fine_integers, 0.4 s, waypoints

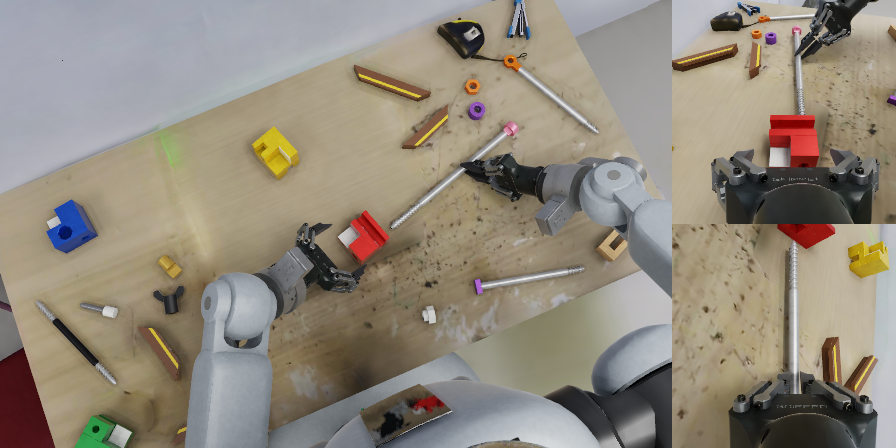R 387 -337 23, 60 43 -68, 67 19 71, 13. L 339 -71 70, 20 -68 -71, -96 -28 0, 92. Camera 145 41 1239, 20 -9 -98, -42 -91 0
38748,-33692,2271,14856,21920,10914,1282,33939,-7130,6968,20323,-15297,8428,9226

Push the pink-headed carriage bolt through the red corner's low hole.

38944,-33791,2483,14823,21898,10930,0,34800,-10845,3835,20232,-15388,8363,9188
